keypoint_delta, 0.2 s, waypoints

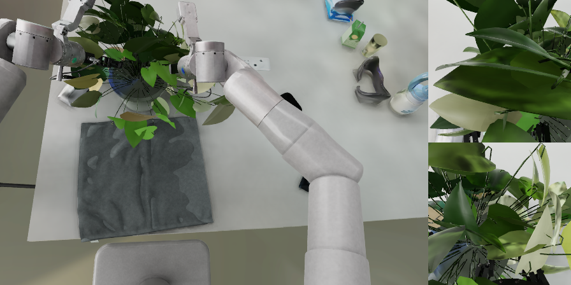R 7 699 497, -31 82 48, 94 20 26, 35. L -165 700 505, 34 79 52, 93 -19 -32, 68. Camera 860, 17 91 37, 98 -19 0

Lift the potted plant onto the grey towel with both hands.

R499507501486496498514502507 L501508502482503506517495494
